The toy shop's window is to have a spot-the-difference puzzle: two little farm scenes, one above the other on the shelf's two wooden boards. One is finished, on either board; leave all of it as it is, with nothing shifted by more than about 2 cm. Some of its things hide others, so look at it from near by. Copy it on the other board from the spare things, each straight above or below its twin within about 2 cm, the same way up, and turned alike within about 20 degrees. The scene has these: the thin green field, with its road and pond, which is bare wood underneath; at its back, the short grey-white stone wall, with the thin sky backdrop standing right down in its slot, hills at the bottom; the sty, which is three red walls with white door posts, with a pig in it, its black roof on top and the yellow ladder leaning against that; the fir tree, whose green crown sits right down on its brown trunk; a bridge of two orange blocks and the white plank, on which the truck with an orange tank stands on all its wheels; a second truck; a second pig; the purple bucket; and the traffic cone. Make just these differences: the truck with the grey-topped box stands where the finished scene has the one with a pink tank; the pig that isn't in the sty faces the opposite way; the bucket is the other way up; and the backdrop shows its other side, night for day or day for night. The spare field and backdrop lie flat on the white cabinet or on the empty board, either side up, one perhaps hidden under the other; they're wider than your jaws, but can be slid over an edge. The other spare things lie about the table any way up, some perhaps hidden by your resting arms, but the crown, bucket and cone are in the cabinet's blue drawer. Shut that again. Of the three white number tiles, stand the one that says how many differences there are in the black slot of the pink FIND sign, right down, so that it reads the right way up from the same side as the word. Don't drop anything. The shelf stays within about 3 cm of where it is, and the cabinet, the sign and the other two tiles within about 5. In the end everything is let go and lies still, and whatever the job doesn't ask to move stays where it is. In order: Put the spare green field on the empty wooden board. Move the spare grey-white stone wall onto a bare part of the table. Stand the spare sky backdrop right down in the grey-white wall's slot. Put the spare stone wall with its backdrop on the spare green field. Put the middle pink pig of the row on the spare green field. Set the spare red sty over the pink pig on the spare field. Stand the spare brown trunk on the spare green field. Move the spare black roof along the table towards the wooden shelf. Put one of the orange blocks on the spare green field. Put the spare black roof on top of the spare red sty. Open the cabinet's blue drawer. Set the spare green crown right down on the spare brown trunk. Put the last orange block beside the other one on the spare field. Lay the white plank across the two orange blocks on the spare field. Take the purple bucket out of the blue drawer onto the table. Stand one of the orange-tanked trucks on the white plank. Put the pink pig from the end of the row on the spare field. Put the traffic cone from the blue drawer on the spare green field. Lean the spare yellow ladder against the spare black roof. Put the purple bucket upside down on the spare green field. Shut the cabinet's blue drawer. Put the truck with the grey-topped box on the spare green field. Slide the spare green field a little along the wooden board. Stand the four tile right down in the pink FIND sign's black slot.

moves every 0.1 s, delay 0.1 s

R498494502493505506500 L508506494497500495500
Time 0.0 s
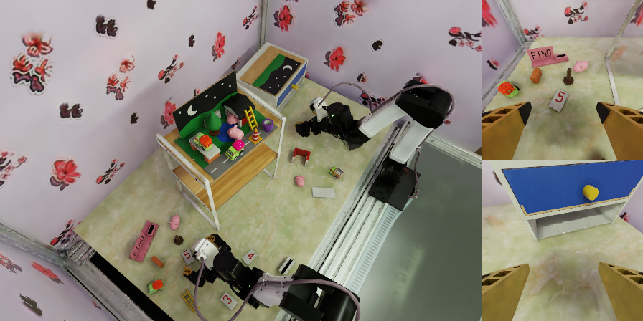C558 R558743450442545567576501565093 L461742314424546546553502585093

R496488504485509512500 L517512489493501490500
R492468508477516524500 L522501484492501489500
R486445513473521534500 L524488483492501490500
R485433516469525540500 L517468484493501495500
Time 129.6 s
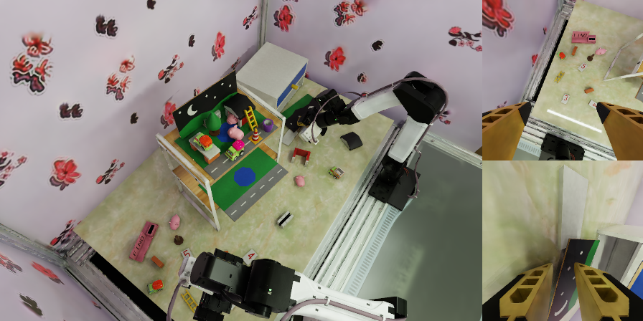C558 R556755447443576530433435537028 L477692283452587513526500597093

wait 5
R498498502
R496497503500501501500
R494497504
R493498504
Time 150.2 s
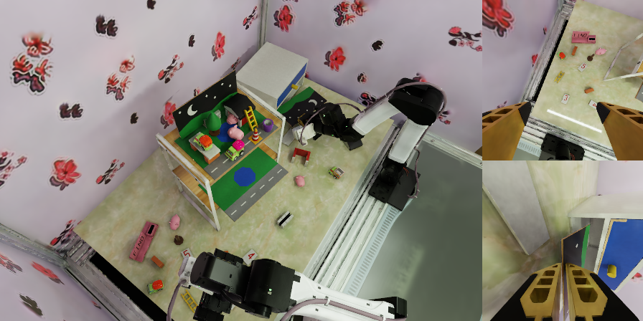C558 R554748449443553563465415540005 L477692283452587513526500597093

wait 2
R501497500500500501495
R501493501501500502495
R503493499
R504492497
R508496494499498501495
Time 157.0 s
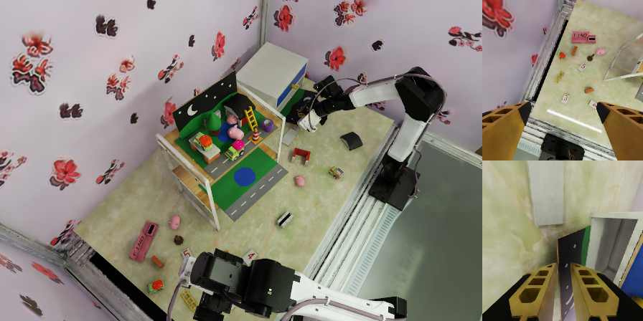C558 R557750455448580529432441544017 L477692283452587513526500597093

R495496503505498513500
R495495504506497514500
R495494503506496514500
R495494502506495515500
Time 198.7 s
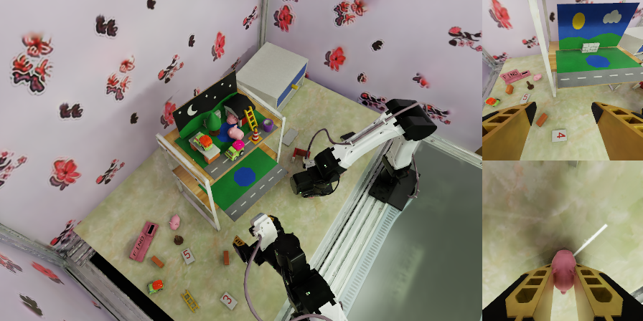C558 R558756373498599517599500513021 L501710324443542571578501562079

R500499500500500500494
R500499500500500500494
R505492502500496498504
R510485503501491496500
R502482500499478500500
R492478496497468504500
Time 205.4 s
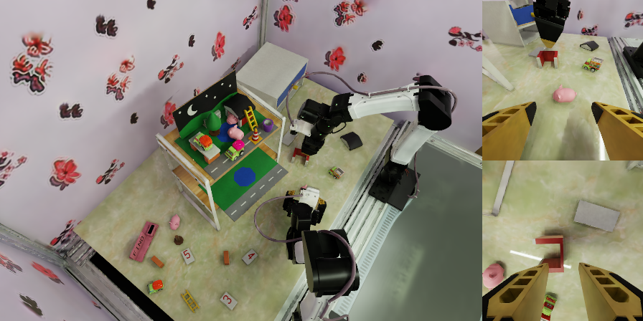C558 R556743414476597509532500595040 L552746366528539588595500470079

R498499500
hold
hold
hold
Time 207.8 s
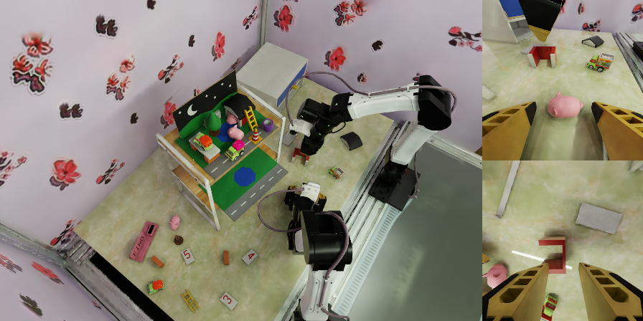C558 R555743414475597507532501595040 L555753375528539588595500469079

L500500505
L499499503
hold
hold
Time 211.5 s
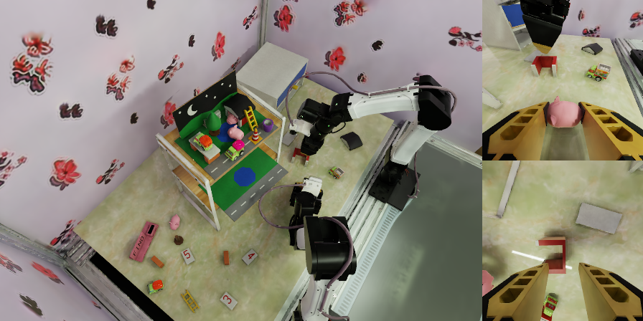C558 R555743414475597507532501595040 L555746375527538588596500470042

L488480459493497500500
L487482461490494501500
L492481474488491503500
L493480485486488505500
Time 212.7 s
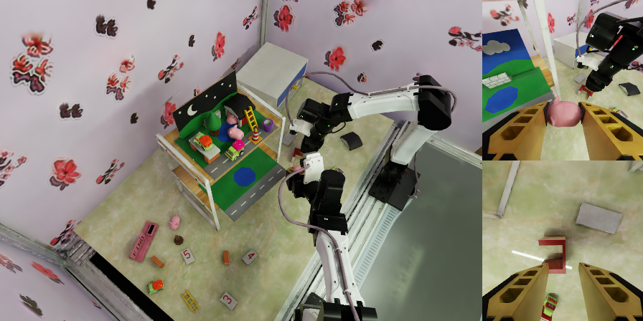C558 R555743414475597507532501595040 L535702369468539587594504533042

L429499507511458496500
L437510510508467497500
L452525513501479498500
L463535514496487498500
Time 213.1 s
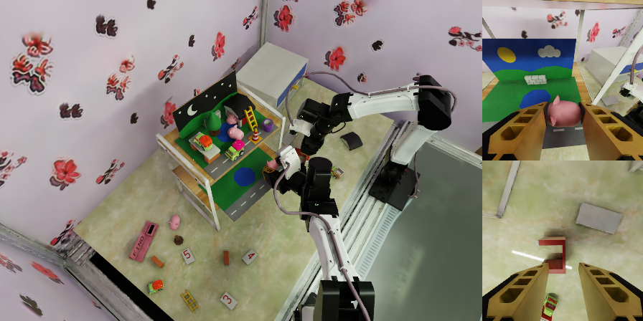C558 R555743414475597507532501595040 L516702371438535571575497566042

L475529511496493498500
L484520508498495499500
L492505506500498500500
L496497507501499502500
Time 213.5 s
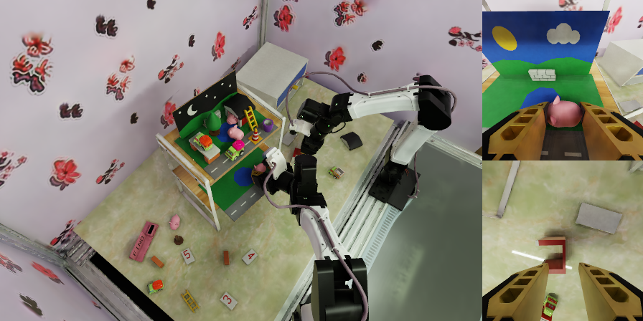C558 R555743414475597507532501595040 L509710373434539564569500572042

L496498507
L496500505
L496503504
L496503504
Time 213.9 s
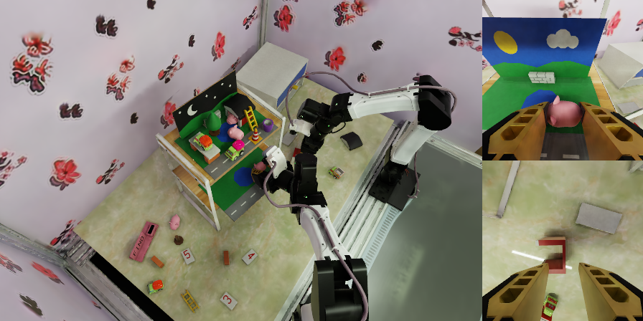C558 R555743414475597507532501595040 L509708373434538564569499572042

L496503504
L496503504
L496503504
L497503503
L497502501
L497500500
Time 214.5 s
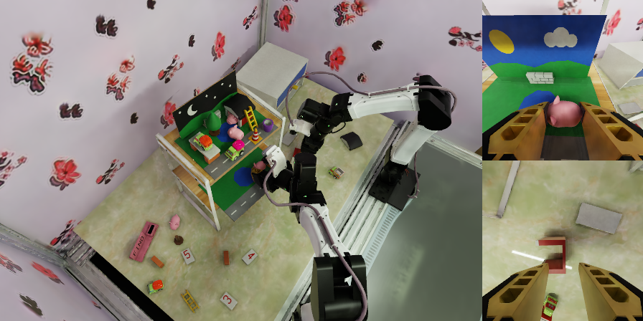C558 R555743414475597507532501595040 L508709374433538564569500572042

L498499500
hold
hold
hold
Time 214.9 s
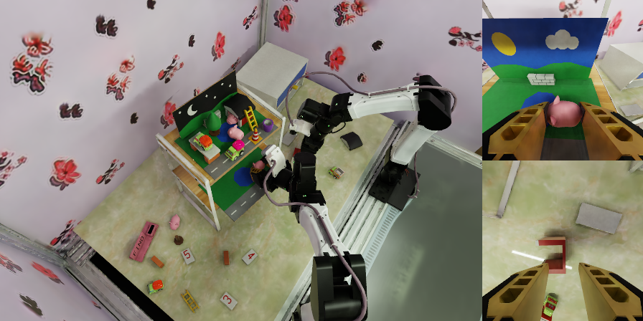C558 R555743414475597507532501595040 L508709375432537563569500573042

hold
L498501503
L496501507501501500500
L490504512
L487506516
L487507517
L490507516501503499500
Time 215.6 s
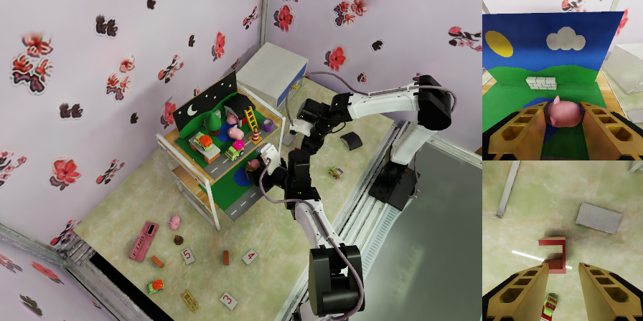C558 R555743414475597507532501595040 L503711377430537561567502575042

L496506512501503499500
L499505510501503499500
L502503507501503498500
L503501505501503498500
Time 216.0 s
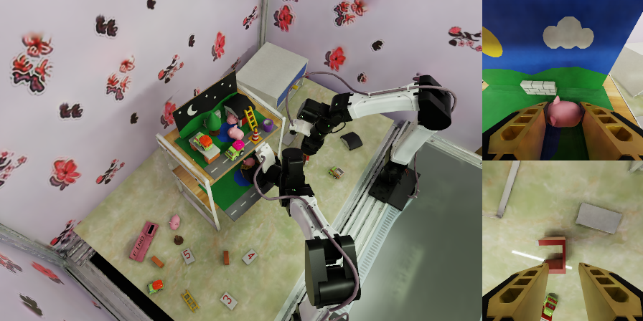C558 R555743414475597507532501595040 L500713380430537561566502575042

L504501504501504498500
L504502504501504498500
L504502504501503498500
L504502503500503498500
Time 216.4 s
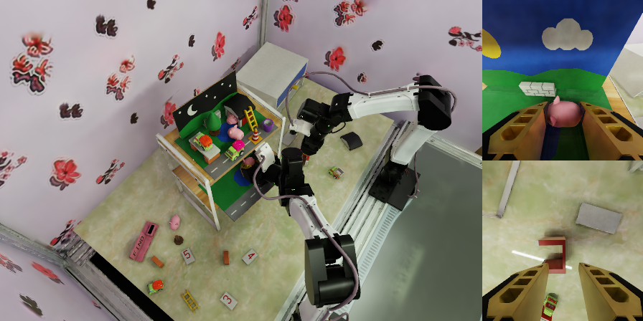C558 R555743414475597507532501595040 L500712380430536561566501575042

L504502503500503499500
L503502502
L502502501
hold
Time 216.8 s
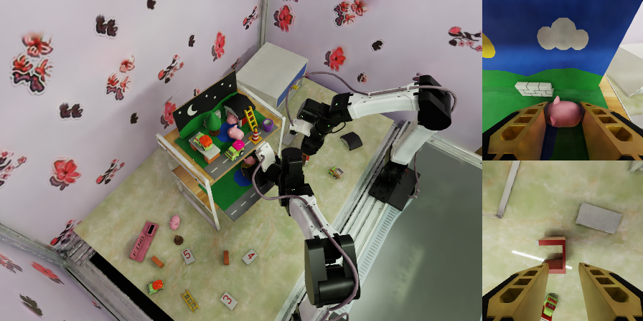C558 R555743414475597507532501595040 L501713381432537563568500573042

L500502499
L500502499
L500502499
L500502499
L500502499
L499502498
L499502498
L500502499
L500502498
L500502499
L500502498
L500502499
L500502498
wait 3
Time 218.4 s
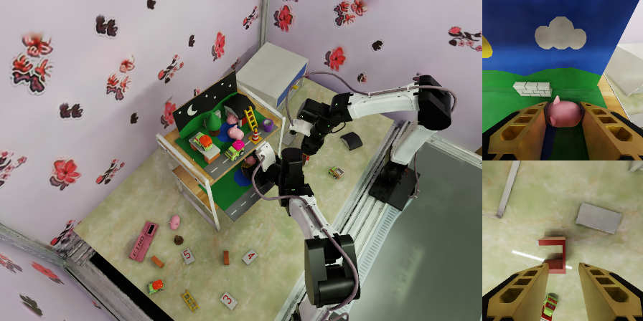C558 R555743414475597507532501595040 L501713381432537564569500573042

hold
L501500500
L502500501501500499500
L502500501
L502501501
L501501501500500500529
L502501501500500500529
L502501501500500499517
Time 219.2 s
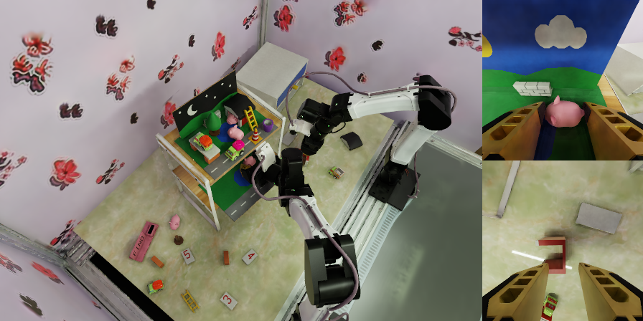C558 R555743414475597507532501595040 L501713381432537564569500573062

hold
hold
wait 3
L502502491498498500500
L504503481495497500500
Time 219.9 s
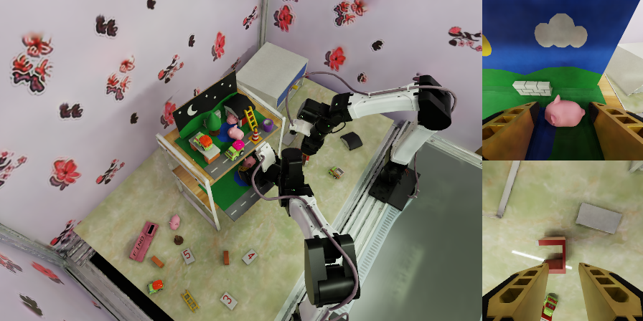C558 R555743414475597507532501595039 L501713381432537564568500573071

L509500475495497500500
L515493472496498500500
L518488470
L518485470499500500500
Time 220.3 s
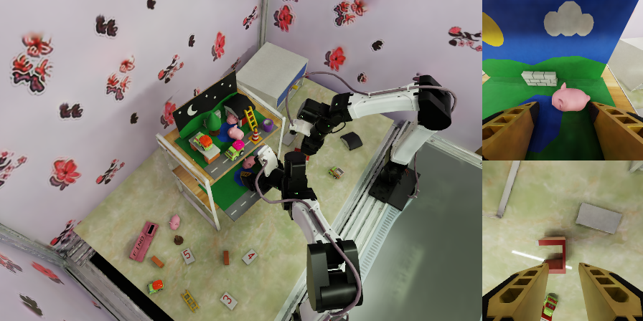C558 R555743414475597507532501595039 L503714376431540561567502574071

L506478467505500500500
L495472464509500500500
L480473453511498500500
L471473445513497500500
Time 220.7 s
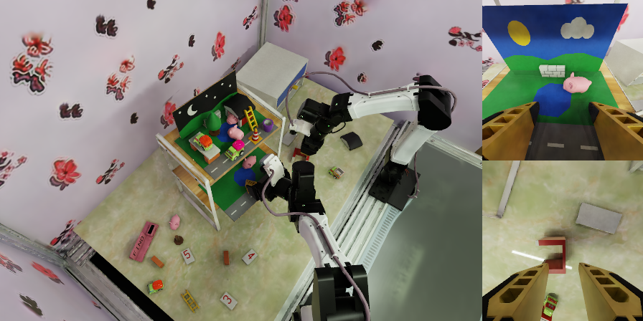C558 R555743414475597507532501595039 L506710366432538562567500574071

L463477439514495501500
L463479439514495503500
L462483443513494506493
L461485446511494508493
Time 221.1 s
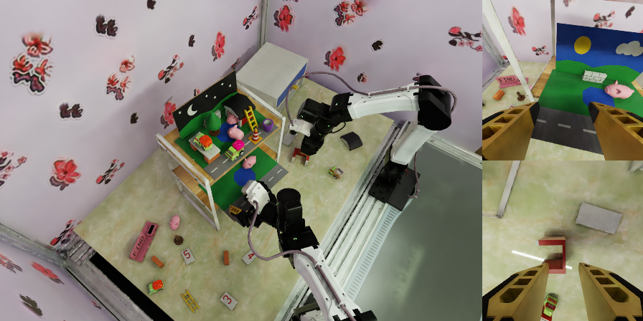C558 R555743414475597507532501595039 L492707344424532557558491581069

R493498503501501501500 L460485452510494510491
R486495505501502502500 L460483457509495513495
R485505505500502500500 L458484471507500516493
R487518504499502496500 L457485482505504518495
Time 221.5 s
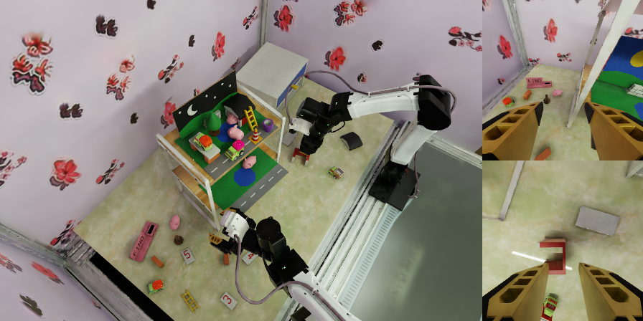C558 R554742414474596508532501595039 L476708324415525546544489589059

R493527502498501494500 L453479499504511520492
R492526502499501496500 L452473511503515522495
R492517502500501499500 L456479520502522521493
R492513502500501500500 L460482526502526521495
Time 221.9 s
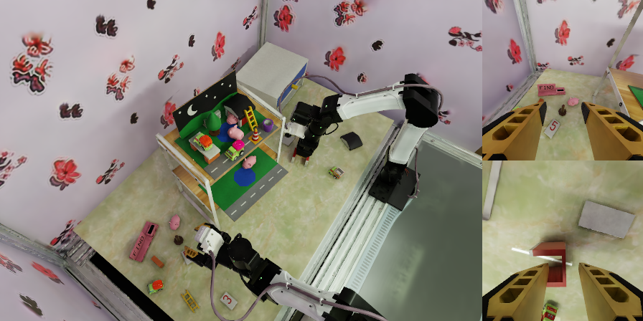C558 R553749414481598505532501595039 L459715318413521545545493589050

R498513499500500499500 L468490527503532521494
R504515497500499498500 L476498526502535520500
R503512497 L488507522502539520500
R504512497 L497511518502542520500
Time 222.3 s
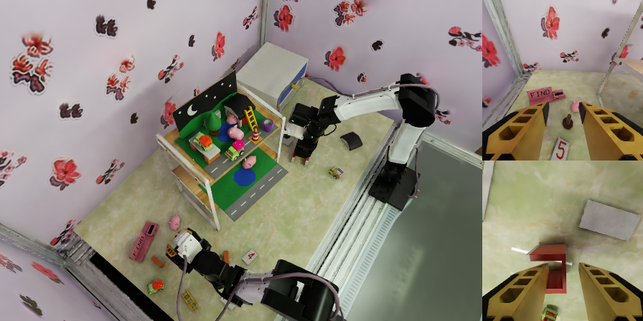C558 R553750414482598505532501595039 L446726321424519563563495577044

R502510498 L507516510503542519500
R502510498 L514521502503540518500
R502509498 L515516494503531515500
R502509498 L514512489502522511500
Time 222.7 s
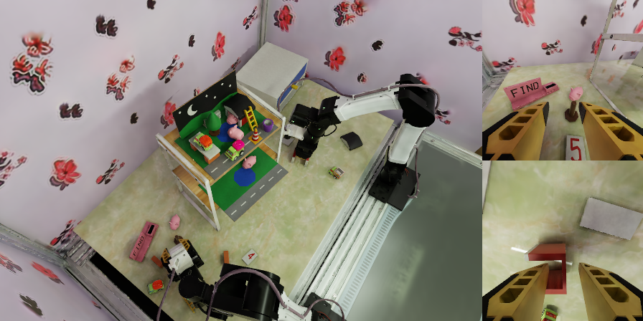C558 R553751414482598505532501595039 L444741320446515583584495555044

R501508499 L513499499502515509500
R500506500 L511494510502511508500
R500503500 L509491513501509507500
L506492510501507506500
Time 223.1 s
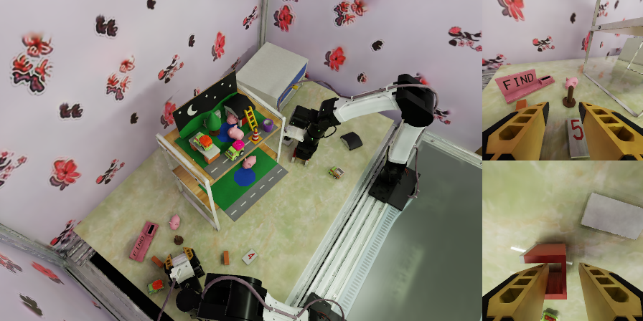C558 R554753414483598505532501595039 L446745317455512588589495546044

L505492509501507506500
L504492508501506506500
L503492507501506506500
L503493507500505505500
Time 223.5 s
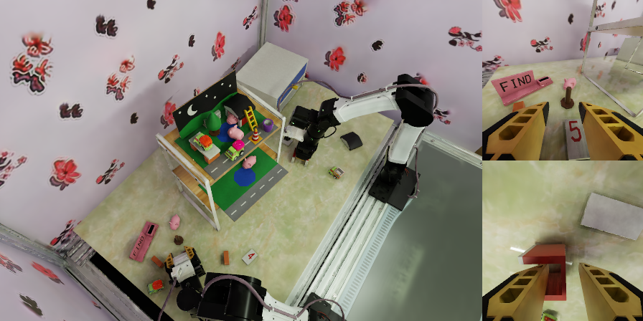C558 R554753414483598505532501595039 L447745318456511589589496545044

L503494506500505504500
L503496504500503503500
L501497502500502502500
L500498501
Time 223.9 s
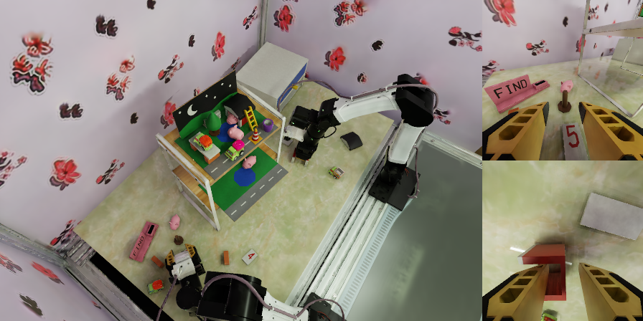C558 R554753414483598505532501595039 L448744320459509591591498541044

hold
hold
hold
R500500500500500499460
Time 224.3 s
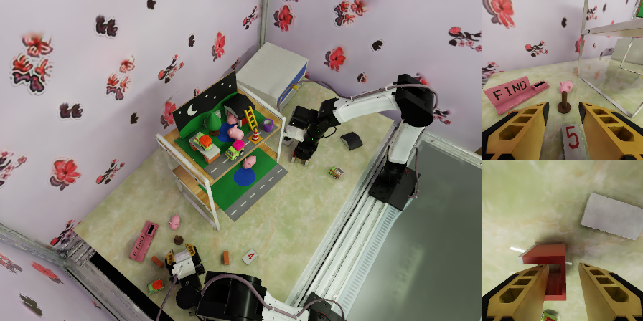C558 R554753414483598505532501595039 L448744320460509591592499540044

R500500500500500499460
R500500500500500500482
hold
hold
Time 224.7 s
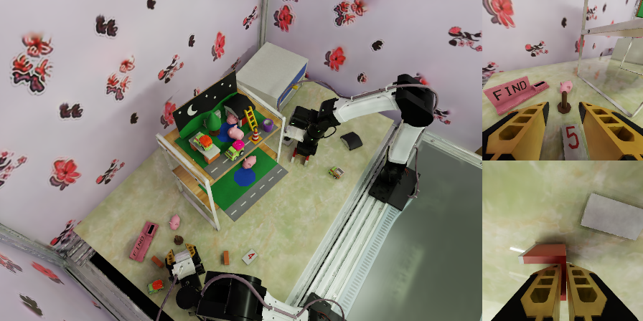C558 R554753414483598506532500595004 L448744320460509591592499540044

hold
R501489499499506500496
R502478499499511500496
R501474496499522501496
R500471493500532503496
R500473488501541504496
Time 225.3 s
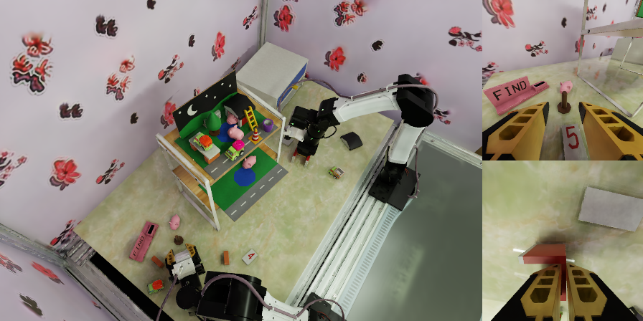C558 R555752413486599506542501591004 L448744320460509591592499540044

R500476486501546505496
R501485486501548503496
R502493486501548502496
R501501489501541503496
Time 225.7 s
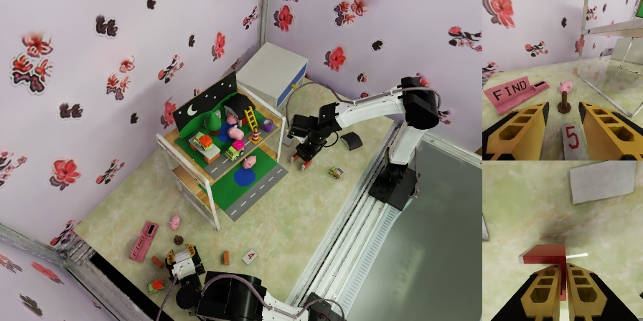C558 R555749406489599511573500568004 L448744320460509591592499540044

R499508491501533503495
R499510496501522502495
R500512499501514501495
R501509501502508501495
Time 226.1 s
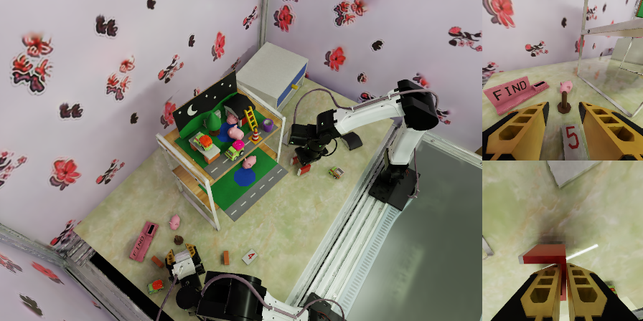C558 R556751402493599513589501545005 L448744320460509591592499540044

R500506502502505501495
R499503502502503501495
R499502503502502501495
R499502503
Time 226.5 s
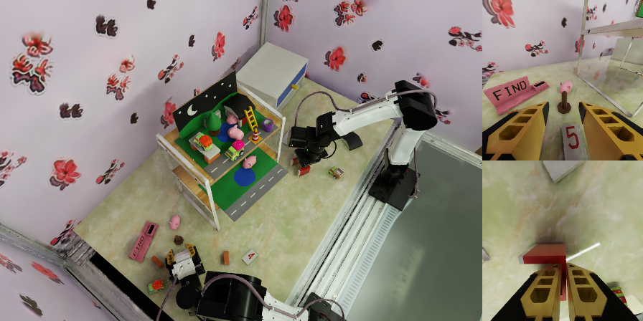C558 R556753402492599514591501542005 L448744320460509591592499540044

R499502503
R500501503
R500501502
hold
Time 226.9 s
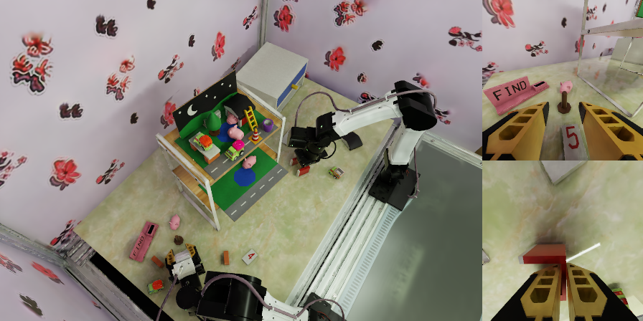C558 R556753402492599515591501541005 L448744320460509591592499540044

hold
hold
hold
R500500500500500500523
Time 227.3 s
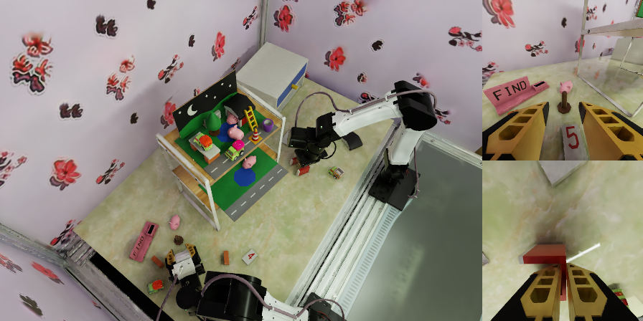C558 R556753403492598516591501541005 L448744320460509591592499540044

R500500500500500500523
R500500500500500500518
hold
hold
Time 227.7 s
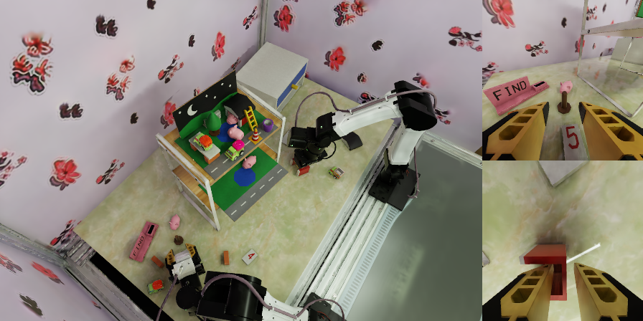C558 R555753403492598516591501540027 L448744320460509591592499540044

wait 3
R502488499
R503476498499501499500
R505467497500502499500
R506459497
R507451496508505504500
R510445497514509507500
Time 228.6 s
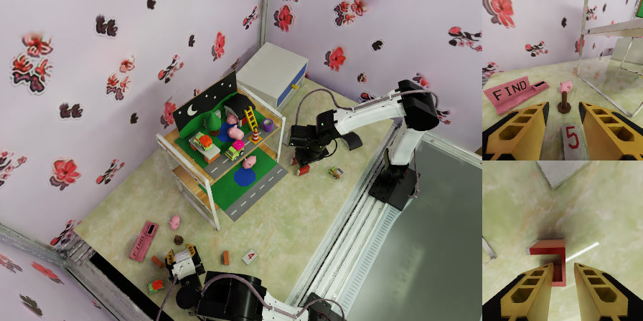C558 R556748402493598516592500539027 L448744320460509591592499540044

R514450497526511509514
R518455501534513511514
R507469503539513515525
R497481506542512518518
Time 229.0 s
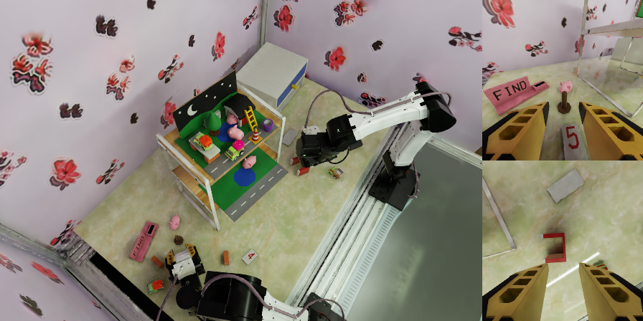C558 R558736397485591538594500535044 L448744320460509591592499540044

R490490508543508521526
R483495508544504523517
R483500505541500523514
R482501502539496524506
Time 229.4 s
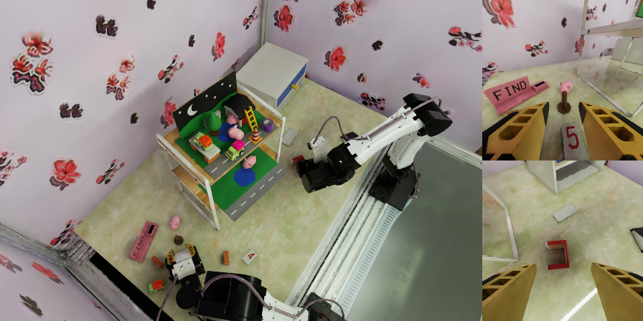C558 R556737395475566571594500534075 L448744320460509591592499540044

R488500500530495517500
R494498499522495511500
R496494501513497507500
R499496503509498504500
